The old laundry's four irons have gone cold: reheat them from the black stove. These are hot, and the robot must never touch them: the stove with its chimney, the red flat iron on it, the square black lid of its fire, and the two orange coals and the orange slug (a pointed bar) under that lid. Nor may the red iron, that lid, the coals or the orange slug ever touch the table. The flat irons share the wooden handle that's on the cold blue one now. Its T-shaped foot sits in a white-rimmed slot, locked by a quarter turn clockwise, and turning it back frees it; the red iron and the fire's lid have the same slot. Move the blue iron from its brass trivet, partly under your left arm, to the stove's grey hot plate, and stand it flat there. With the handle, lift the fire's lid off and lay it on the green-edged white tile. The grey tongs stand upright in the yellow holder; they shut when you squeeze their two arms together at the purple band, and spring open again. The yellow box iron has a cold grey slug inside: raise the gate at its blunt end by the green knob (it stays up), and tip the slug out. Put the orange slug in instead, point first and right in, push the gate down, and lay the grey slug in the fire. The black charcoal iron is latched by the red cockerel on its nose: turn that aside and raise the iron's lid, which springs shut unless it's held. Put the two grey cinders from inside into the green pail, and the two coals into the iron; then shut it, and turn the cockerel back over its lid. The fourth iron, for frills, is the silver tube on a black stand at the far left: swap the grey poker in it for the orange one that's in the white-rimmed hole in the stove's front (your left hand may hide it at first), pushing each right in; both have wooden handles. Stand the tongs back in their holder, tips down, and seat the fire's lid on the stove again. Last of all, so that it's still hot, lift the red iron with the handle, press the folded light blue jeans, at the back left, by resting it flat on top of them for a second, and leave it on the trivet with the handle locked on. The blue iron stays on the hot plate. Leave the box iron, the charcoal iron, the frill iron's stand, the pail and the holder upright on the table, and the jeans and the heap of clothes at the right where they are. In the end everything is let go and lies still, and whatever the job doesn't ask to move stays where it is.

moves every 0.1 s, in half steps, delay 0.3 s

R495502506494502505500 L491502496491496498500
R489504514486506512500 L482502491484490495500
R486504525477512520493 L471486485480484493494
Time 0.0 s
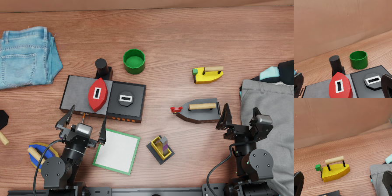C570 R569678306508507599598517491094 L456675301528502596593523472094

R493486530477520527493 L460460480482478491494
R497468533477526533492 L454458478477474487493
R498466536478528536495 L453466479474474485500
R494468538479530537494 L455468481474474485494
R489470542479528537500 L457472480472476487500
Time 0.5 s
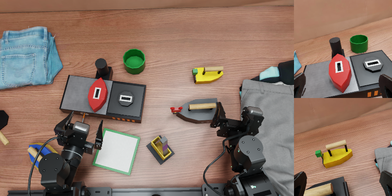C570 R565685310509531595596522484085 L451680298520524595596515476087

R487472543481528538494 L465470481472478487494
R486470545480528540495 L466470482474480488500
R483472545480528540493 L465470483474480488494
R479470547480526540495 L462472484474480488500
R475474549480526540494 L464472485473482489495
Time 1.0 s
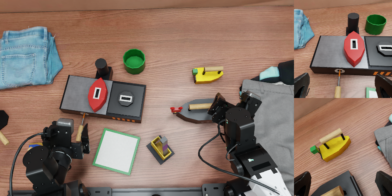C570 R563687316515554583589530465076 L442681293505547588600503492078

R476474552480526540500 L464474485474484491500
R476476552480524540494 L464474485475484493494
R474480551480524540495 L462474487474482495495
R473480552478524539493 L460474487474482495494
R470482553477524540500 L451478485471478495500
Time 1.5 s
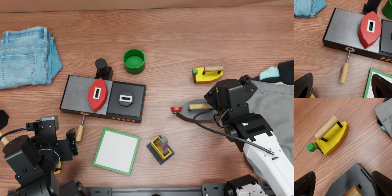C570 R559689322514576564576533444066 L434682288498570571599493510070

R472484554477524537494 L448482483470478497494
R472486554477524537500 L448482483468478499495
R470490555475524536494 L448482483468478499494
R469492557476524535500 L446482482467476500500
R468496559476526532500 L445484480467476500495
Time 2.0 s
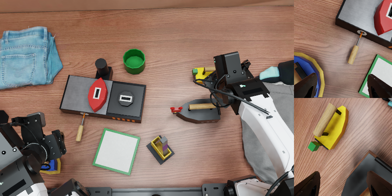C570 R555690328505591542560531426056 L428682283498587549596488525060

R470500560477528530500 L445484480467474500500
R471506561477532527495 L443486479466472499494
R473512562475534523495 L443486479466470499495
R473518565477536517500 L446490482470472500495
R474522563482536511500 L454496485476476502500
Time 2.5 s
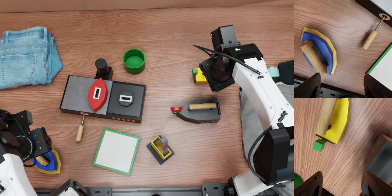C570 R549693337492598517541519411048 L419682278501598518591492541051

R479518554487532508500 L462496487480480503500
R482514544488528506500 L470504493488484506500
R485508539492522504500 L475510496495486506500
R486508535495520504500 L482512497498488506500
R489506532496516502500 L487518498499490504500
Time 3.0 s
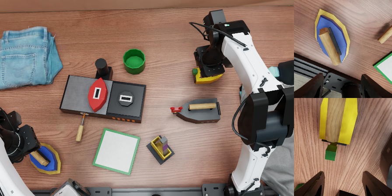C570 R545699346488599503523505403046 L413684275504600500586497551047

R489506527496514502500 L491520496498492503500
R489506527496512502500 L491520496499492502500
R489506524496512502500 L492518497499492502500
R488506526496512502500 L492518497499492502500
R490504520499510502500 L492512497499492502500
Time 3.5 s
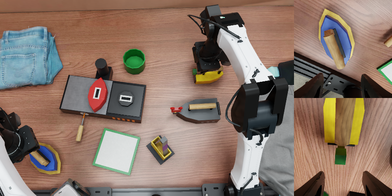C570 R544701350488599498515500401046 L412687275502600499585499552047

R492502517502506501500 L492508497499492502500
R493498512 L491504498499492502500
R493498512 L491502498499492502500
R493498512 L491502498500492503500
R493498512 L491502498500494503500
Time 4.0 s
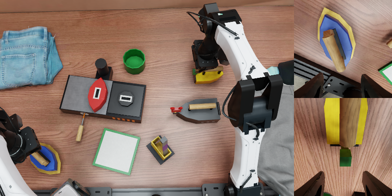C570 R544703352487599496510497401046 L412689274502600498585499553047

R494500511 L493502500
R495500506
R496502502
R499500502
hold
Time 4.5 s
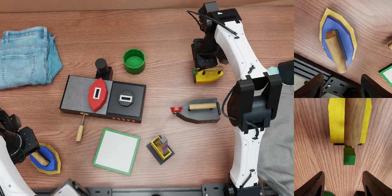C570 R543702353487599497509498400046 L411689274502600498584499555047

hold
hold
hold
R499512494500502500506 L497520498500484500500
R500526490500504500506 L495540494500468500500
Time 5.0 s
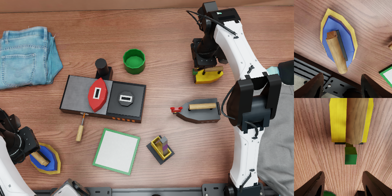C570 R543702353487599497509498400046 L411689274501600498583500555047

R502536481497506500507 L496550489498458499500
R503534472496506499500 L496546489498458499500
R501518478 L496536492498464499500
R501506483500504500494 L499528494498474499495
R500496487503502500494 L501524496498484499495
R501494488 L501520496500490500500
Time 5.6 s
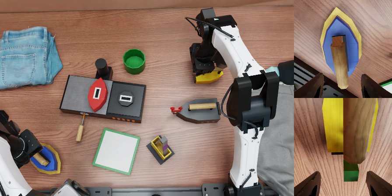C570 R543711352487599496506496400055 L409699273501600499570500572047

R501494488 L500518497500494500500
R501492488 L501516498
R501492488 L501516498
R501492488 L501518498498496499500
R502488491 L501512498
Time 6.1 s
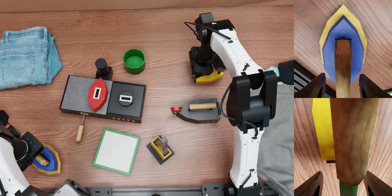C570 R543714352487599496506496400050 L409703273501600499564500577042

R502484491 L501506498
R502482491
R502484491
R502484491
R502482491
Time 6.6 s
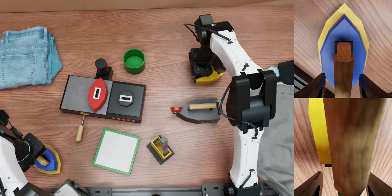C570 R543715351487599496506496400050 L410706272502600498563500577042

R502482494
R501482498
R500490500
hold
hold
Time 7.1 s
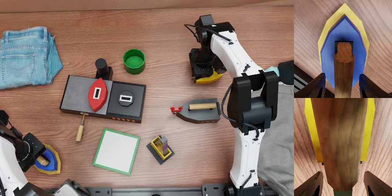C570 R543714350487599496506497400050 L409706272502600498563500578042

R501504498
R503504500
hold
hold
hold
L500500500500500500460
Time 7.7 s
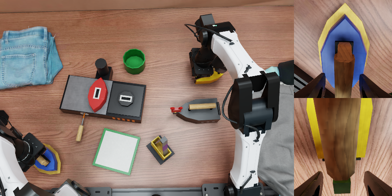C570 R543713350487599497506498400050 L409706272502600498563500578042

L500500500500500500460
L500500500500500500483
L499500502500500500484
L499498502500500500484
L500500500500500500484
L499472502
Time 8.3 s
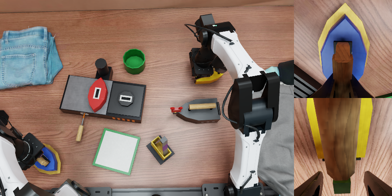C570 R543713350487599497506498400050 L409706272502600498563501578017

L500446500
L499418512503506502490
L491402528510510507490
L487420533512510511490
L499436542511522508490
L513446545508532506490
L521450559506542505490
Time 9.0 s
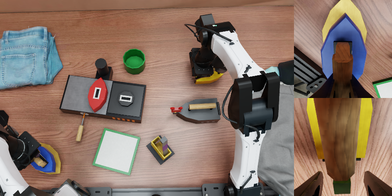C570 R543713350487599497506498400050 L410697272505600495563501577017

L520460566508548503490
L525468567506552502490
L528472566506554502490
L529472567506556502490
L528472569506556502490
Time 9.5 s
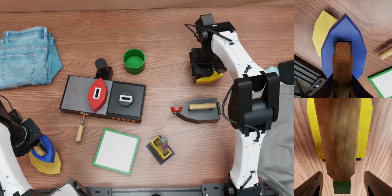C570 R543713350487599497506498400050 L414690280502600496578501563017

L528470569506556502490
L531470569507556500490
L532472567507556500490
L532472567507556500490
L534472571507554500490
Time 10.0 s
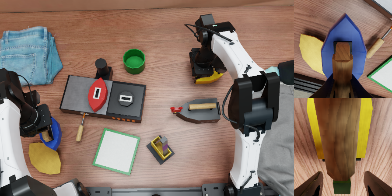C570 R543713350487599497506498400050 L419689292501600495594500534017

L534474574507552500490
L535476579507548500490
L536478582506544499490
L535482587506534499490
L534484591506524499490
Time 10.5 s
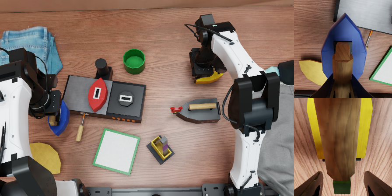C570 R543713350487599497506498400050 L425688305500600496600500504017

L528484572507516500490
R500500500500500500460 L528490572507512500490
R500500500500500500460 L529492575507508500490
R500500500500500500471 L524492564507506500490
R500500500500500500484 L520506540506502499490
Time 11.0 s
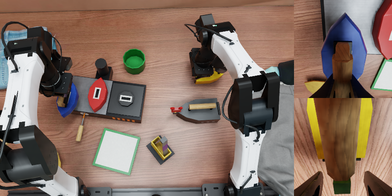C570 R543713350487599497506498400040 L430689320500600495599499488017

R500500500500500500484 L514514528508502499490
R498500499500500500484 L513510522508502499490
R499492502 L514520508
R500484503 L514524501
R498480506 L516524502
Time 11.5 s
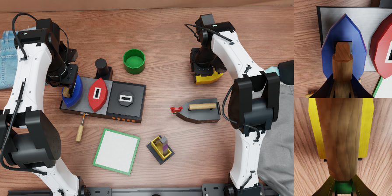C570 R543713350487599497506498400017 L432692330499600498599500486017

R498480506 L515518504
R498486506 L515510504
R499484504 L515506504
R500482503 L515506504
R500478503 L515508504
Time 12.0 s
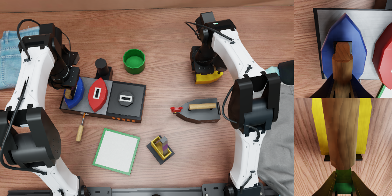C570 R543710351487599497506498400017 L432697329499600497599500486017

R500478500 L515508504
R500480500 L514508501
R500484500 L514508501
R500484500 L514508501
R500486500 L514508501
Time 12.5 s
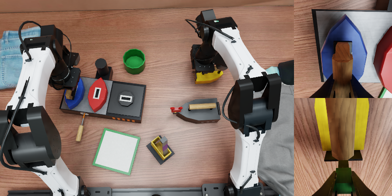C570 R543708351487599497506498400017 L432699330499600498599500486017

R500488500 L514508501
R498488499 L514508501
R498488499 L513508500
R500488500 L513508500
R500490500 L513508500
R500490500 L513508500
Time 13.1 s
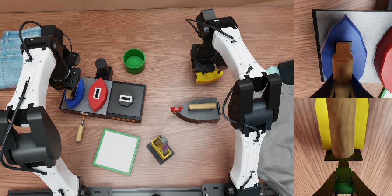C570 R543708351487599497506498400017 L432699330499600498599501486017

R500492500 L512508501
R500492500 L512508501
R499492502 L512508501
R499492502 L512508501
R499494502 L510508500
R499494502 L510508500
R500494500 L510508500
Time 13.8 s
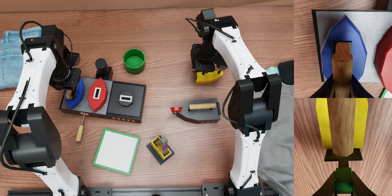C570 R543707351487599497506498400017 L432699330498600498599501486017

R500494500 L510508500
R500496500 L510508500
R500496500 L511508498
L510508500
L510508500
L510508500497486498490
L510506500498468496490
L509506502498442496490
L509506502498422496490
L509506502498410496490
L507506500498404496490
L506504502498400496490
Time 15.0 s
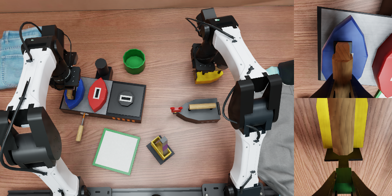C570 R543706351487599498506498400017 L432699330498600498600502502017

L506504502498400496490
L506504502500398497490
L505502504500398497490
L505502504498398499490
L503502502498398499490
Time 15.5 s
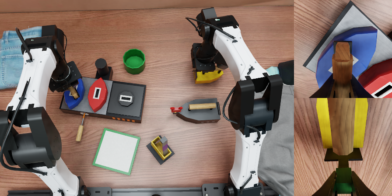C570 R543706351487599498506499400017 L433699330499600498583502555017

L505502504500398497490
L504500505500398497490
L505500504500426497490
L502500504498456499490
L502500504498478499490
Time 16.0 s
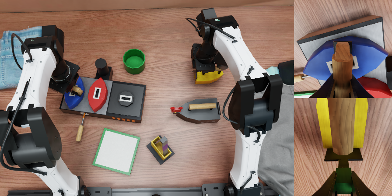C570 R543706351487599497506498400017 L433699330500600498530502595017

L502500504498490499490
L502500504
L502500504
L502500504
L502500504
